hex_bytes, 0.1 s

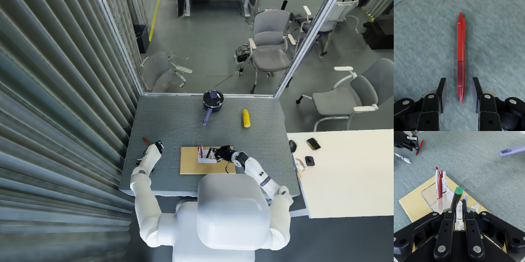R 97 1104 442, -63 61 49, 67 9 74, 12. L -348 1227 521, -39 82 42, 73 0 68, 34. Camera 1259, -1 88 47, 100 2 0

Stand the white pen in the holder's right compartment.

8377F17BF800800800BCD7DF80182B8008008009C0
